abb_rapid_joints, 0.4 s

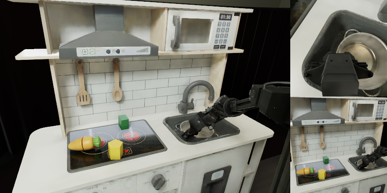R joints -24 3 29 40 39 -74, 336 -76 -15, 54 21 -81, 37 -93 0, 24. Camera -107 292 351, 85 -38 -38, -40 -92 3
MoveAbsJ [-23.8,3.1,29.0,40.5,38.6,-73.7], vmax, fine, tool0;
g_MoveTo 24.2;

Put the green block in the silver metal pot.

MoveAbsJ [-23.5,-0.8,23.9,33.8,46.8,-64.6], vmax, fine, tool0;
g_MoveTo 26.4;
